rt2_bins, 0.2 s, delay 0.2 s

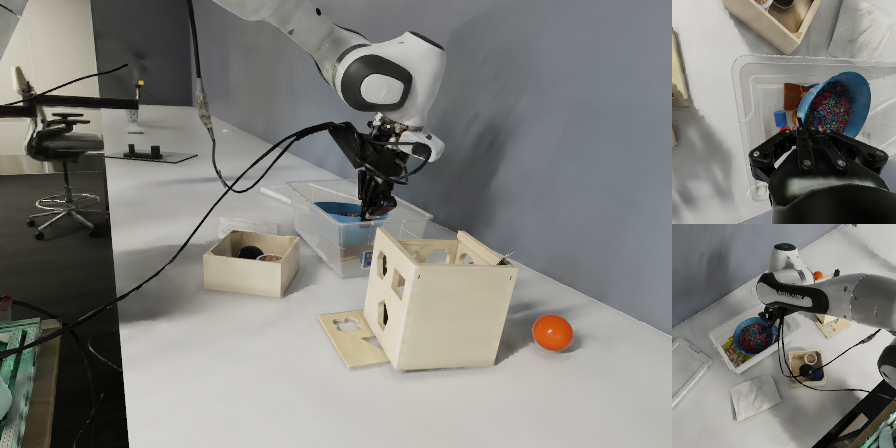R 651 101 87, -7 29 -95, 9 95 29, 4. Camera 208 -636 356, 44 85 -31, 90 -44 5

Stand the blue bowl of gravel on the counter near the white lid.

0 128 128 143 128 128 128 254
